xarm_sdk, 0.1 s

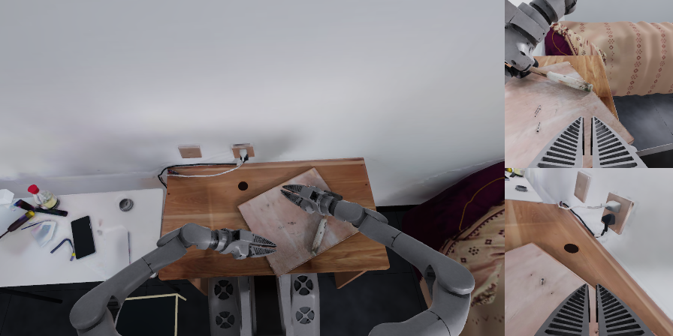R 627 -107 68, 57 62 -54, 82 -51 27, 10. L 383 -32 91, -4 -84 -54, -100 5 0, 11. Camera 80 50 1302, 47 -2 -88, -6 -100 -1
right.set_servo_cartesian([627.2, -107.2, 68.2, 153.0, -53.0, 80.1])
right.set_gripper_position(73)
left.set_servo_cartesian([383.4, -32.4, 90.6, -180.0, -57.2, -92.7])
left.set_gripper_position(75)

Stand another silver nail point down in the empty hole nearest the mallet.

right.set_servo_cartesian([625.0, -108.1, 51.4, 167.8, -56.3, 59.1])
right.set_gripper_position(85)
left.set_servo_cartesian([383.5, -32.5, 90.8, -179.9, -57.3, -92.8])
left.set_gripper_position(85)
